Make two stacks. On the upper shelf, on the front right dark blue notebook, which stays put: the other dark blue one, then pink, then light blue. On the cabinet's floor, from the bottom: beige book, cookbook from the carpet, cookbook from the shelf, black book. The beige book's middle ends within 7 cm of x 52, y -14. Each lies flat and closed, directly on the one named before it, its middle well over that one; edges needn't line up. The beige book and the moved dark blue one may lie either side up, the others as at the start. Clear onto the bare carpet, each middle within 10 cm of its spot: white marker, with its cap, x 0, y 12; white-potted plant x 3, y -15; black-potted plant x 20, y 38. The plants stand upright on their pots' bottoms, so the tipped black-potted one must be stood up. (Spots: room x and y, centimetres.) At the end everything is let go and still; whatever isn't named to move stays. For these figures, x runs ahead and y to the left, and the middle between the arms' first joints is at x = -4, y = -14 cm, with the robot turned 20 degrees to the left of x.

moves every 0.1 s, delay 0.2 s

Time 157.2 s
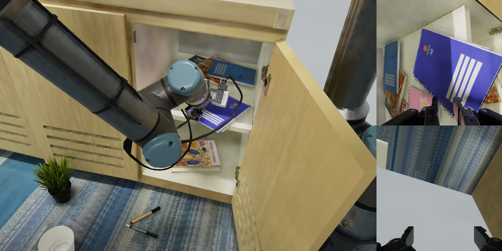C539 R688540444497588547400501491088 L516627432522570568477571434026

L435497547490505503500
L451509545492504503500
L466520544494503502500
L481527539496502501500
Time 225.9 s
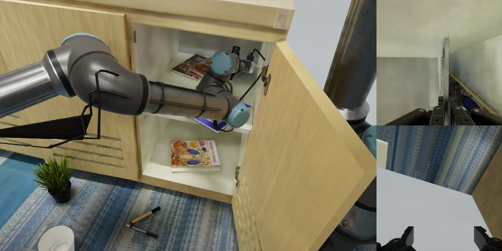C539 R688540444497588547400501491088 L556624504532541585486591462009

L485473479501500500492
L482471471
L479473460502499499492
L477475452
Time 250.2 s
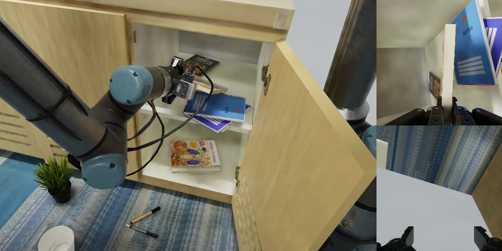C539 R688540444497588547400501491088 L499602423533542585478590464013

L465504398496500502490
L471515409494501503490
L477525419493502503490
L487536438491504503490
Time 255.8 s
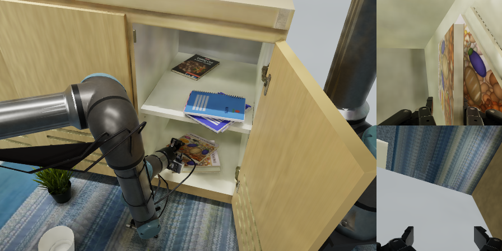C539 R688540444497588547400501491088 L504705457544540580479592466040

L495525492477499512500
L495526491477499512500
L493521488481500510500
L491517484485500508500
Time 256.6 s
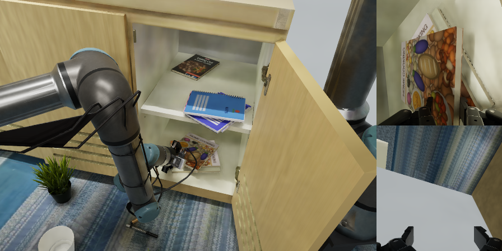C539 R688540444497588547400501491088 L501715452535569563466572439040

L493487485
L495490490
L497494494
L499496497
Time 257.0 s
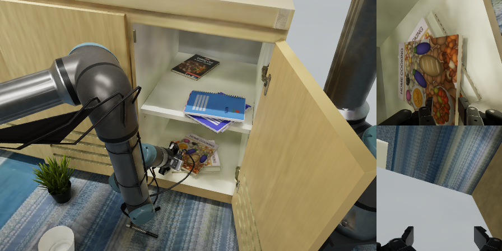C539 R688540444497588547400501491088 L498713447534571562466571438040

L500498498
hold
hold
hold
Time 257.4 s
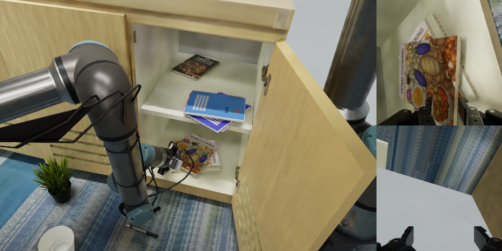C539 R688540444497588547400501491088 L497712446534571562466571438040

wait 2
L498487492500499500486
L496473484501499500486
L492450473501498500486
L490431465502496499490
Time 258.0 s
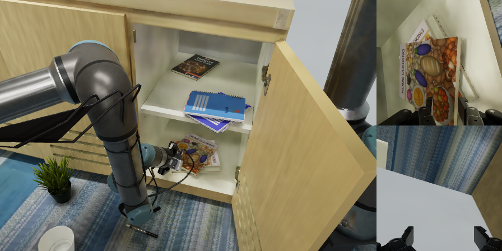C539 R688540444497588547400501491088 L497711445534571562466571438040

L488415462503494499494
L487404460504493498500
L487397462505491498500
L486393465505491498500
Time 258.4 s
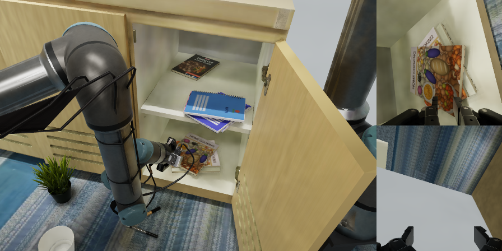C539 R688540444497588547400501491088 L496696438533569564468572438026

L487391469505490498500
L488389473505490498500
L490394485504490499500
L493399496504490499500
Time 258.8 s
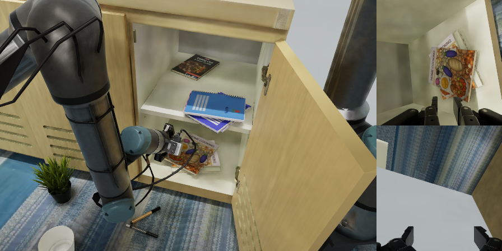C539 R688540444497588547400501491088 L493667429528566570475575439026

L497412516504489499500
L501423532504489499500
L507438556504489499500
L512448576505488499500
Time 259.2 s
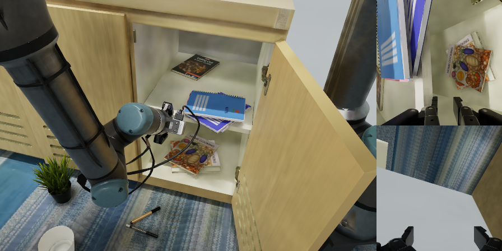C539 R688540444497588547400501491088 L492646428524563574481577440026

L517466592506488499500
L519480603507488499500
L520495609505489499500
L520505612503490500500
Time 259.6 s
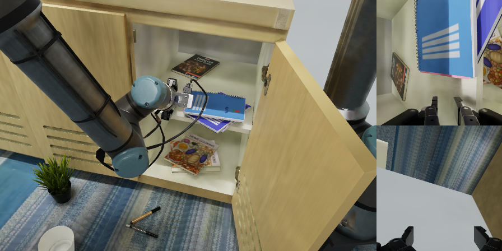C539 R688540444497588547400501491088 L495633444517560578487580442026

L519506612495492501500
L518505612488494502500
L515503603481496503500
L512501595476498503500
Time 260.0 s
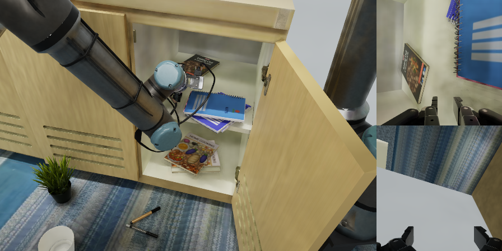C539 R688540444497588547400501491088 L500632471511558581493581442026

L509505577476499503500
L506510561478500502500
L503510540484500502500
L501509524490500501500
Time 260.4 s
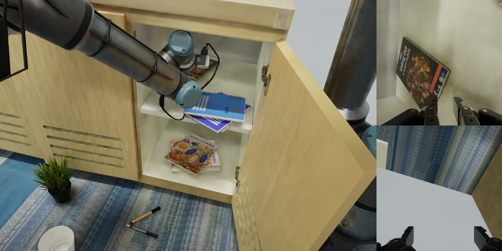C539 R688540444497588547400501491088 L504632494507571570493570429026

L500507513494500501500
L499505506497500501500
L499504503
L499504501
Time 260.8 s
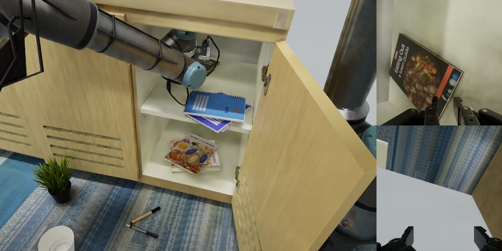C539 R688540444497588547400501491088 L505634501507578562492562422026

L499503501
L499502500
hold
hold
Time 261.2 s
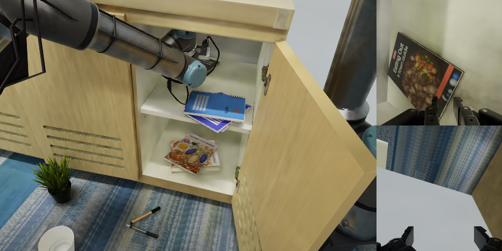C539 R688540444497588547400501491088 L505634502506579561492562422026

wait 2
L501502500
L501504501
L502505502
L502506502
L502505502
L502504502
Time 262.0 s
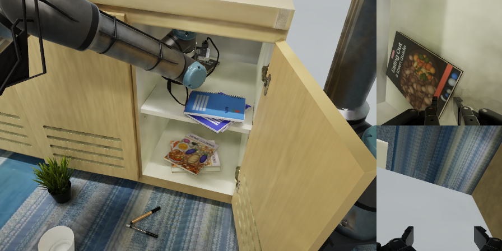C539 R688540444497588547400501491088 L505636502506579561491561422026

L502504502
L502504502
L501503502
L501503502
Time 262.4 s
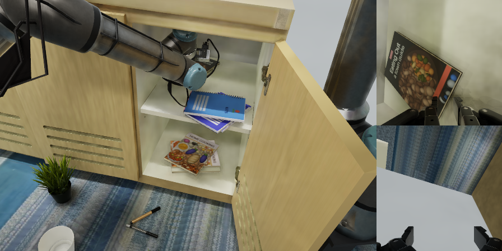C539 R688540444497588547400501491088 L505637502506579561491561422026

L501503502
L501503502
L501503502
L501503502500501499500
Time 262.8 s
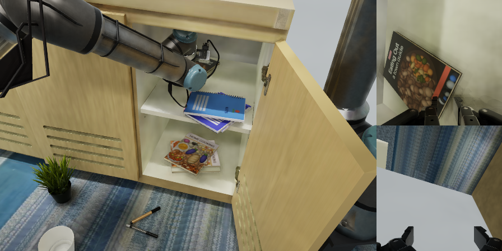C539 R688540444497588547400501491088 L505638503506579561491561422026

L501503501
L501503501
L501504501
L500504500
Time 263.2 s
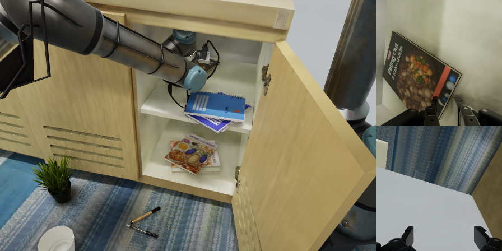C539 R688540444497588547400501491088 L506639503507579561491562422026

L500504500
L500504500
L500504500
L500503500
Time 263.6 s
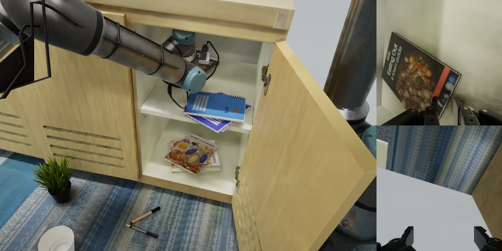C539 R688540444497588547400501491088 L506640503507579561491562422026

L500502500
hold
hold
hold
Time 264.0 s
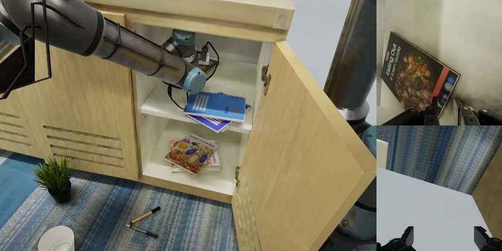C539 R688540444497588547400501491088 L506640503507579561491562422026

L500500501
L501500502
L501499502
L502499503
L502498503
L502498503
L502498503
L502498503
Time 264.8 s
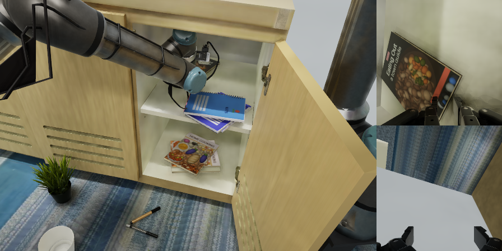C539 R688540444497588547400501491088 L506640504507579561491561422026

L502498503
L503498504
L503498504
L503498504
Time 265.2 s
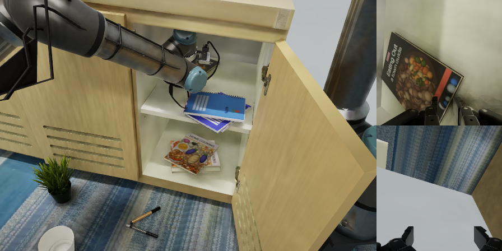C539 R688540444497588547400501491088 L506640504507579561491561422026

L503498504
L502498504
L502498504
L502498503
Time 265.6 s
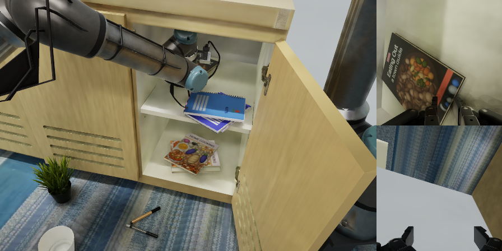C539 R688540444497588547400501491088 L507640505507579561491561422026

L502498503
L503498503
L503498504
L503497504
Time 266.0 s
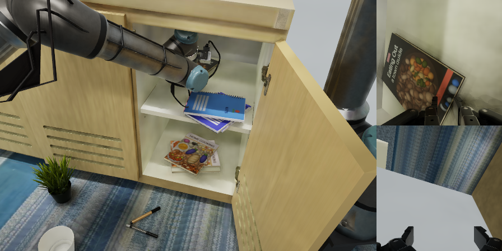C539 R688540444497588547400501491088 L507640506507579561491561422026

L503497504
L502497503
L501497502
L501498501
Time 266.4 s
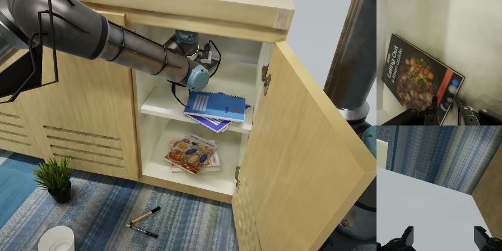C539 R688540444497588547400501491088 L508640506507579561491561422026

L501498501
L501498501
L501498501
hold
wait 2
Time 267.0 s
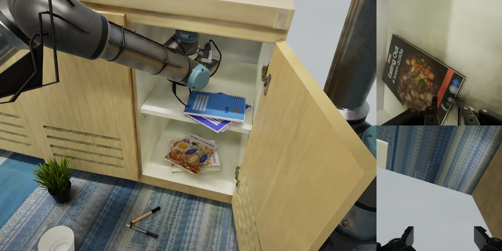C539 R688540444497588547400501491088 L508639507507579561491561422026

hold
hold
hold
L500501501
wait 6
L499501498
L499501498
L499501498
L499501498
L499501498
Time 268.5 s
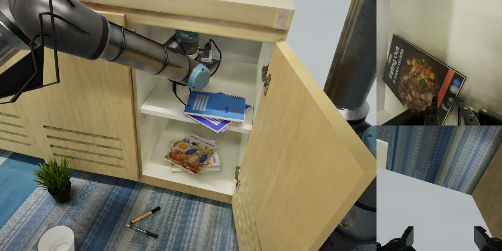C539 R688540444497588547400501491088 L508639507507579561491562422026

hold
hold
L501498499
L501498500
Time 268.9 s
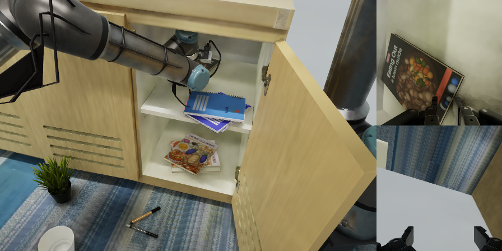C539 R688540444497588547400501491088 L508640507507579561491561422026

L501498500
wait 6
L501500501
hold
hold
hold
L499502500
L499503500
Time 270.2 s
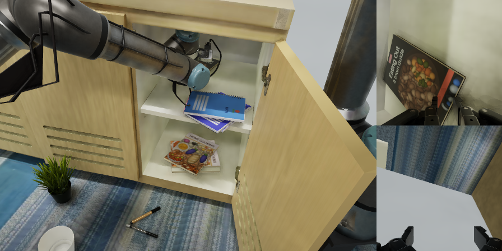C539 R688540444497588547400501491088 L508639507507579561491562422026

L499503500
L499502500
hold
hold
hold
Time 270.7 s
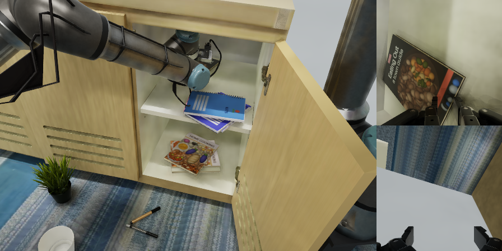C539 R688540444497588547400501491088 L508639507507579561491562422026

hold
hold
L501500501
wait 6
L501499501
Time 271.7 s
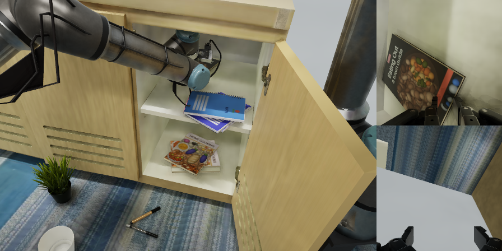C539 R688540444497588547400501491088 L508640507507579561491561422026

hold
hold
hold
hold
hold
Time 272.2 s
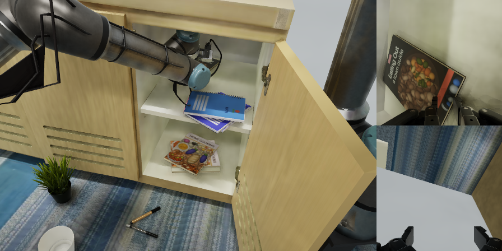C539 R688540444497588547400501491088 L509639508507579561491562422026

hold
L500501500
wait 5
L499501499
L499502498
L499502498
L499502498
L499502498
L499501499
hold
hold
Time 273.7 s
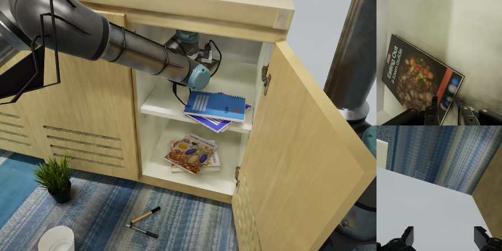C539 R688540444497588547400501491088 L508640507507579561491561422026

hold
hold
L501498501
L501498501
L501498501
L501498500
L501498500
hold
hold
L501499501
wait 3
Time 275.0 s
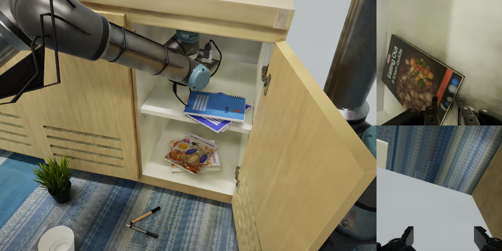C539 R688540444497588547400501491088 L509640507507579561491561422026

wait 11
L500501501
hold
hold
hold
hold
hold
hold
hold
hold
hold
L499502499
L499502499
L499503498
L499503498
L499503498
L499503498
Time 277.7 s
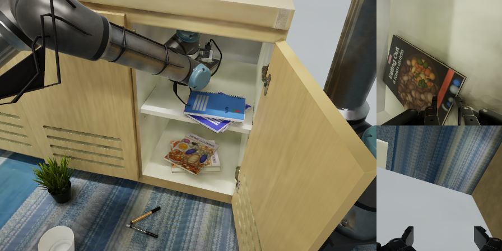C539 R688540444497588547400501491088 L509639508507579561491562422027

L499503498
L499502499
L499502499
L499502499
L499502499
L498503498
L498503497
L497503496
L498503497
L499501498
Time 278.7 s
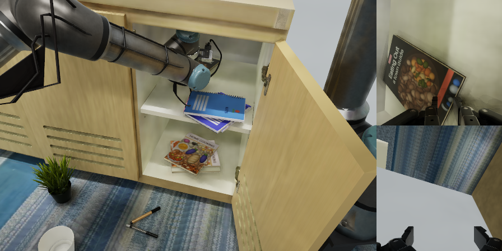C539 R688540444497588547400501491088 L508640507507579561491562422026

L499501498
L499501498
L499501498
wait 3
L499500498
L499500497
L498499497
L499499497
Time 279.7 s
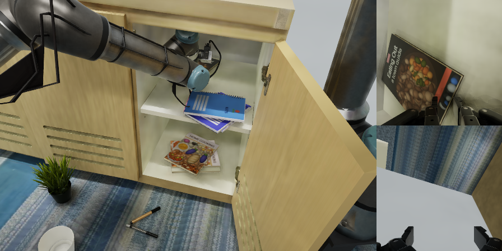C539 R688540444497588547400501491088 L508640507507579561491562422026

L499499497
L500499498
hold
hold
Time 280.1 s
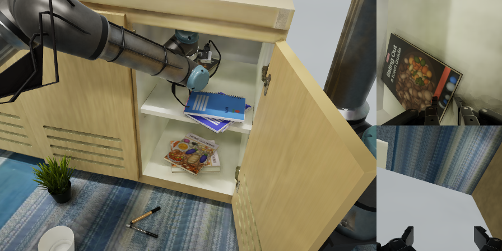C539 R688540444497588547400501491088 L508640507507579561491562422026

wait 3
L500499498
L499498497
L499498496
L499498497
L500498497
L500498498
L500498498
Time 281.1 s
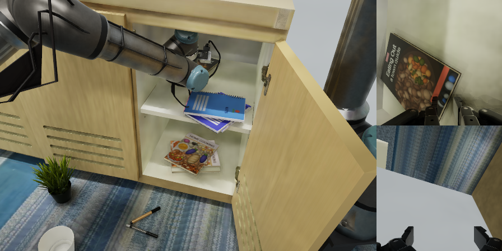C539 R688540444497588547400501491088 L507640506507579561491562422026

L500498499
L501498499
L501498499
L501498499
L501498500
L502499501
L502499502
L503499502
L503499503
L503499503
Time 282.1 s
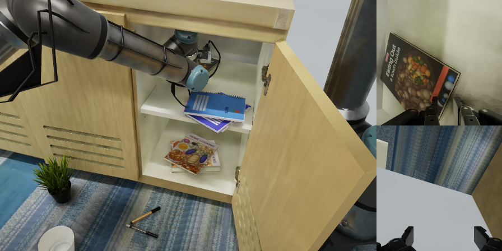C539 R688540444497588547400501491088 L508640506507579561491561422026

L502499503
L502499503
L502499503
L502499502
